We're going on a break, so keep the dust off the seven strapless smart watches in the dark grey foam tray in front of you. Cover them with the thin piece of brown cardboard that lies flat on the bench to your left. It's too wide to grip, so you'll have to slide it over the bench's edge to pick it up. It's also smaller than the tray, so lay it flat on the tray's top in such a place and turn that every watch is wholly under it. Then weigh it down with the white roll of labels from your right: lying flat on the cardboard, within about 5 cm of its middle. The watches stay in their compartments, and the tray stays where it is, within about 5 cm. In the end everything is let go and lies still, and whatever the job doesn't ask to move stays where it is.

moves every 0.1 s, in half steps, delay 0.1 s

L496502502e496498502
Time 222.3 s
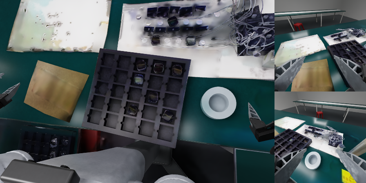C574 R553643265479559578596498527082e531613147 L354643288539558572588500453083e347602167

L489510511496498501500e486494514
L481520523492496499500e471490528
L472532534488496500500e459486546
L465544543484496500500e451482561
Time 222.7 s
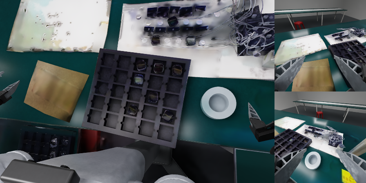C574 R553643265479559578596498527082e531613147 L350647292537561570589497455083e343600173

L462556551480494501500e445482576
L461570559476494503500e445482590
L464580565474494505500e447486606
L470592568472494506500e454490615
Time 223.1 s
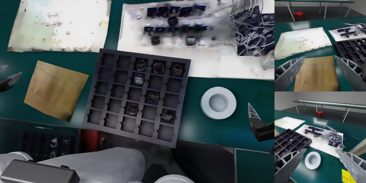C574 R553643265479559578596498527082e531613147 L342660303532572562592493461083e333597189

L476602568473494508500e461498624
L484610565471496510500e472506629
L494614559469496512500e485514631
L503616556472496514500e497520631
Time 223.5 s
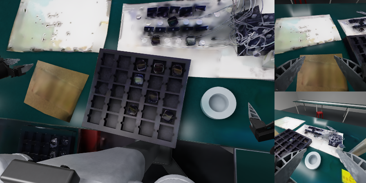C574 R553643265479559578596498527082e531613147 L337684318523586546594492468083e328599217

L512614549474498513500e508526624
L519612538474500513500e519534615
L524604531475500513500e525536604
L527592525479502513500e530536591
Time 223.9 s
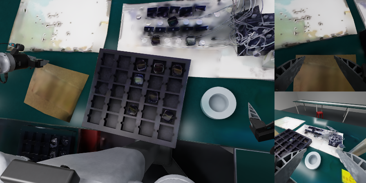C574 R553643265479559578596498527082e531613147 L340705326513594530595496470083e330604238

L527578519483502512500e530534575
L524566511487502510500e527530557
L521548505489502507500e523522541
L512530502493500505500e515514524
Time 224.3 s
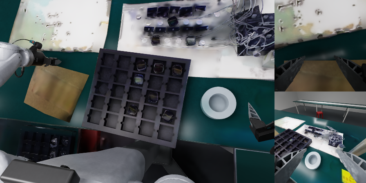C574 R553643265479559578596498527082e531613147 L344716328508597522595499469083e335609248

L506512501e505506509
hold
hold
hold
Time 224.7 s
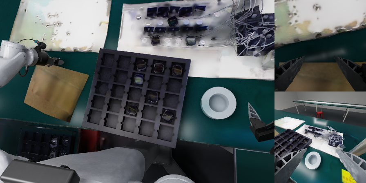C574 R553643265479559578596498527082e531613147 L345717328507597521595500469083e336610250

hold
L500504500500500500469
L500506500500500500469
L500508500500500500481
L500506500
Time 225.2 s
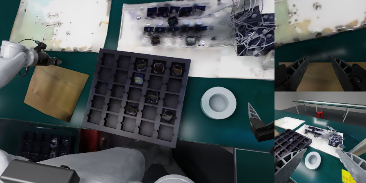C574 R553643265479559578596498527082e531613147 L345718328507598521595500469052e336611251

L500506500
L502506500
L502508500
L500508500
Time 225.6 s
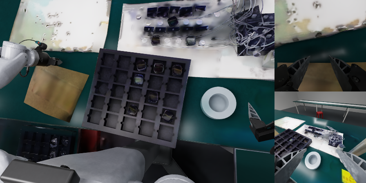C574 R553643265479559578596498527082e531613147 L345719328507598521595500469052e336611251

L500508500
L500508500
L502508500
L502506500
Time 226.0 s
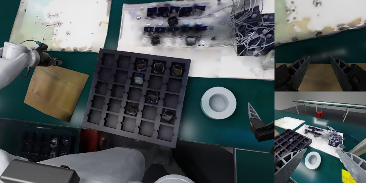C574 R553643265479559578596498527082e531613147 L345720328507598521595500469052e337612252

L502508500
L500508500
L500506500
L502506500
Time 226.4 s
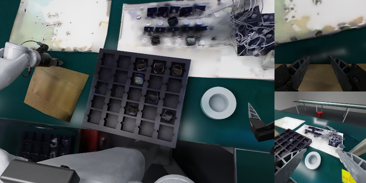C574 R553643265479559578596498527082e531613147 L344721328507598521595500469052e337612252

L502506500
L502506500
L500508500
L500500500
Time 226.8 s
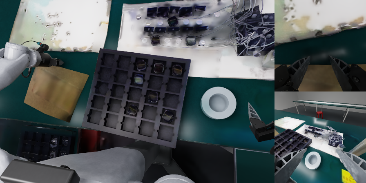C574 R553643265479559578596498527082e531613147 L344722328507597522595500470052e337612252

L500500500
hold
hold
hold
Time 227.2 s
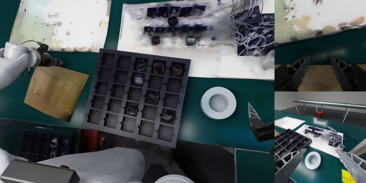C574 R553643265479559578596498527082e531613147 L344722328507597521595500469052e337612252

hold
L502502498
L501504496
L500506488
L498506482
L496506470
L495506462
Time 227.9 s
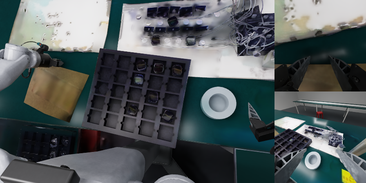C574 R553643265479559578596498527082e531613147 L344722327507597522595500469052e336612250

L494506467
L494506467
L493506465
L493506461
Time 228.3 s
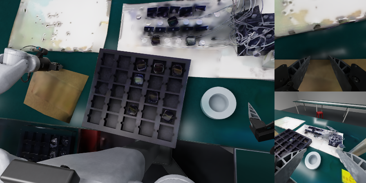C574 R553643265479559578596498527082e531613147 L344722322507597522595500469052e334610247

L493506459
L493506459
L493506459
L493506459
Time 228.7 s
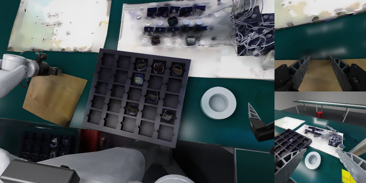C574 R553643265479559578596498527082e531613147 L343722316507597522595500469052e332609242

L493506459
L493506461
L493506459
L493506459
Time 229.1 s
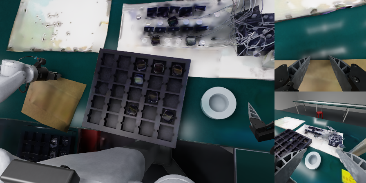C574 R553643265479559578596498527082e531613147 L343722309507597522595500469052e330607238

L491506459
L493506459
L492506457
L492506457
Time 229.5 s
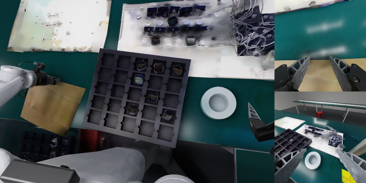C574 R553643265479559578596498527082e531613147 L342722303507597523595500469052e329605233

L492492471
L493476481
L498472486504502503500
L500476484511504507500
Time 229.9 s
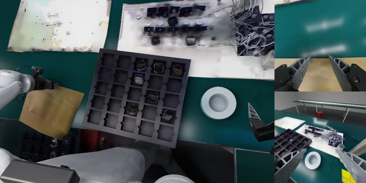C574 R553643265479559578596498527082e531613147 L341719299506597522595501468052e328603229

L499482476509504509500
L498486470507504509500
L499490480505504505500
L499494478505504507500
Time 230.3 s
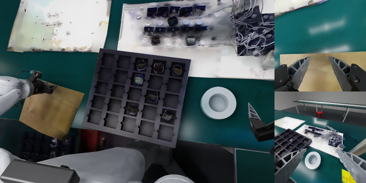C574 R553643265479559578596498527082e531613147 L341716295501596527593509465052e327599223

L497496476509504509500
L500498466509506509500
L497498464509506511500
L500498468507504511500
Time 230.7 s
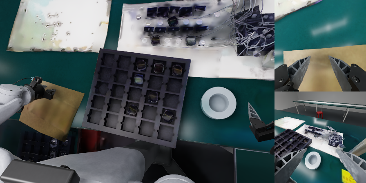C574 R553643265479559578596498527082e531613147 L340715289494594535591520462052e327597218

L500498468507504509500
L500498470509506509500
L498498466509504511500
L500498466507504511500
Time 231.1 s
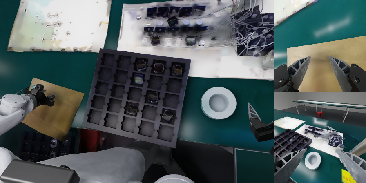C574 R553643265479559578596498527082e531613147 L340715285489591541588528461052e327595214

L500500466507504509500
L498500468507504509500
L498498466507506509500
L500498468509506509500
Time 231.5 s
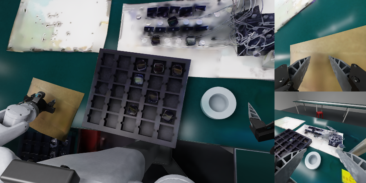C574 R553643265479559578596498527082e531613147 L340714279485587547584537459052e327593212

L498498466509504511500
L500500466507504509500
L500500466507504509500
L498498466507504511500
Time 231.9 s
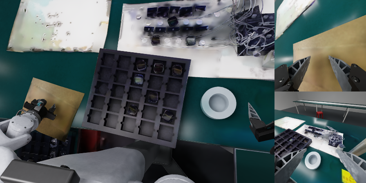C574 R553643265479559578596498527082e531613147 L339714273479581555578547459052e327591211

L502500466507506509500
L502500467507506509500
L500500468507504509500
L502500467507504509500
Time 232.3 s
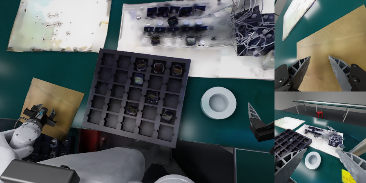C574 R553643265479559578596498527082e531613147 L339713267476576561573556460052e327592212

L502500467507506509500
L502500467507506509500
L500500466507506511500
L500502468507506509500
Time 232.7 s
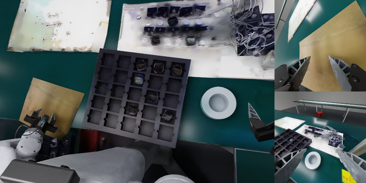C574 R553643265479559578596498527082e531613147 L339712262473570566567563460052e327594215

L500502468507504509500
L498500468507504511500
L502502467507506509500
L500502468507506509500
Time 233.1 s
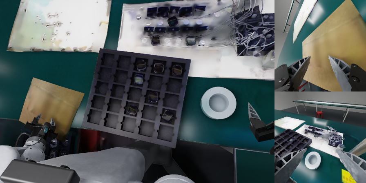C574 R553643265479559578596498527082e531613147 L339712256471564571561570463052e327599220

L500502470507506509500
L500502470507506509500
L500502468507506511500
L502502466507508511500
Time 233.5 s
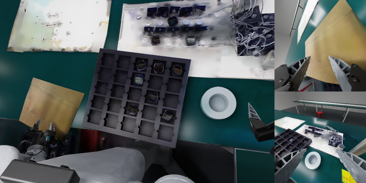C574 R553643265479559578596498527082e531613147 L338711250469555577553578466052e328607224

L504502467507508509500
L500502468507506509500
L493498463510504513500
L490494455512504517500e500510393
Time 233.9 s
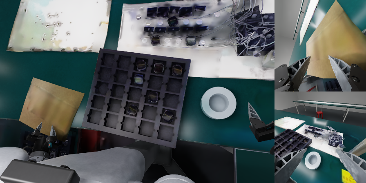C574 R553643265479559578596498527082e531613147 L340712247471552580550580466052e328612222

L485492447515504520500e505512380
L474488437515504524500e509508368
L461484430516504528500e513500365
L452482427514502530500e519496364
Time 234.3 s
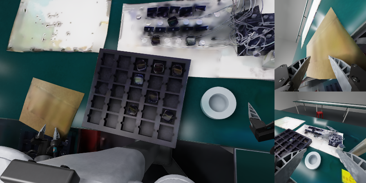C574 R553643265479559578596498527082e531613147 L343712243473542587543586472052e330615207

L454484427512502529500e525496378
L466492438509502523500e528502406
L485498460510504515500
L493500475507502511500
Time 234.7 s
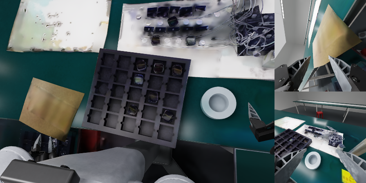C574 R553643265479559578596498527082e531613147 L339711233471532590530592477052e334617191

L493508479510504513500
L495514480516508518500
L494514483516506518500e554540435
L493520491514504518500
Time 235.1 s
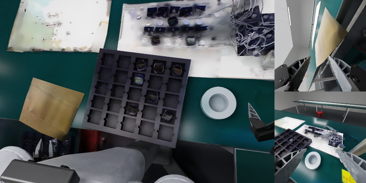C574 R553643265479559578596498527082e531613147 L339713229473521594520597484052e342623181

L492526499514506518500
L494526503516506518500
L489522509516504516500e567558471
L488520516514502512500
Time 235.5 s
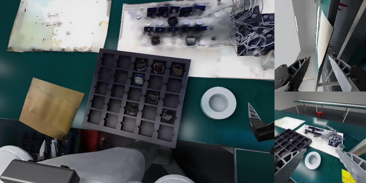C574 R553643265479559578596498527082e531613147 L339718229478508597508599493052e353633174

L486518520510502513500
L490514519509502511500
L490510515509500509500
L488504516505498505500
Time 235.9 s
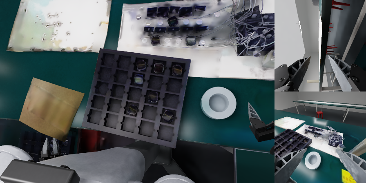C574 R553643265479559578596498527082e531613147 L338721232481501598501600499052e362642173

L488500518
L492498519
L492496519e511502495
L492496517e515504492
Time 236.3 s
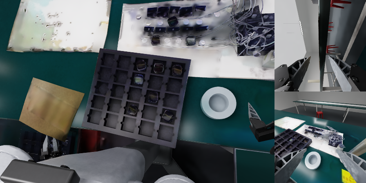C574 R553643265479559578596498527082e531613147 L337722236481501598500600499052e364644173

L489496511
L493498511
L495498511
L495496511
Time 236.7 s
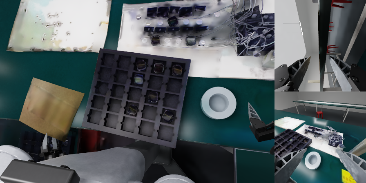C574 R553643265479559578596498527082e531613147 L336722237480501598500600499052e366644172

L496496513e511504495
L496496513e515504494
L493496507
L495498507
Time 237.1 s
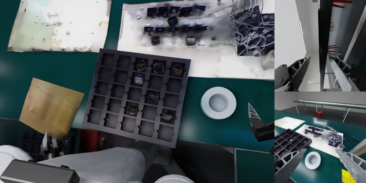C574 R553643265479559578596498527082e531613147 L336721239480500598500600500052e367644172

L495498509
L495498511
L495496511
L495496511e514506496
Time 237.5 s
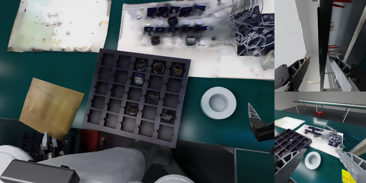C574 R553643265479559578596498527082e531613147 L336722240480501598500600499052e368645172

L495498511e516506496
L493496509
L495498509
L497498504
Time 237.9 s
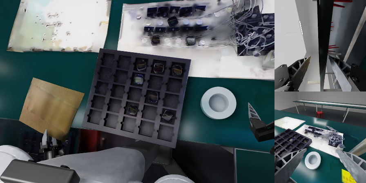C574 R553643265479559578596498527082e531613147 L336722242480500598500600499052e369645171

L496498502
L496498502
L496498502
L498498502
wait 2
L498498500500500500460
L498498500500500500460
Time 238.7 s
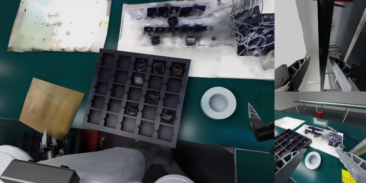C574 R553643265479559578596498527082e531613147 L335721242480500598500600500038e369645171

L500500500500500500462
L500500498500500500481
hold
hold
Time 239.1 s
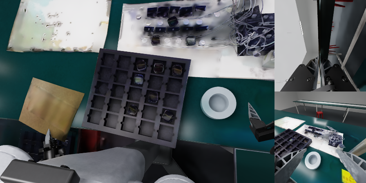C574 R553643265479559578596498527082e531613147 L335721242480500598500600500002e369645171

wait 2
L500492500
L500482500
L500456500
L500436500
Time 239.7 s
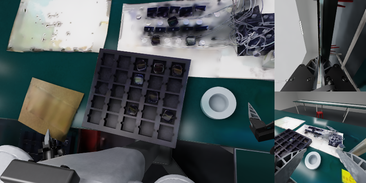C574 R553643265479559578596498527082e531613147 L335718242479500598500600500002e368640168

L502418500
L504410501
L519408508500508500498
L536410512500514500498
